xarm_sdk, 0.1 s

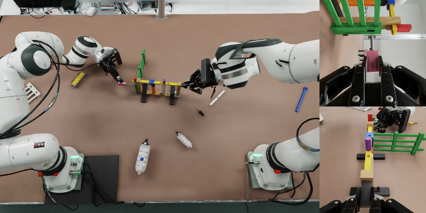R 366 -114 146, 7 77 -64, 100 -9 1, 19. L 415 243 94, -79 -61 0, 0 1 100, 24. Camera -85 30 1055, 34 0 -94, -1 -100 0
right.set_servo_cartesian([365.7, -114.4, 146.4, 179.3, -50.5, 85.4])
right.set_gripper_position(178)
left.set_servo_cartesian([414.7, 242.9, 93.7, 89.8, -0.3, -52.1])
left.set_gripper_position(230)

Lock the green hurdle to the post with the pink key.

right.set_servo_cartesian([365.7, -114.4, 146.3, 179.3, -50.5, 85.4])
right.set_gripper_position(1)
left.set_servo_cartesian([414.9, 240.2, 91.0, 89.4, -0.8, -52.1])
left.set_gripper_position(0)
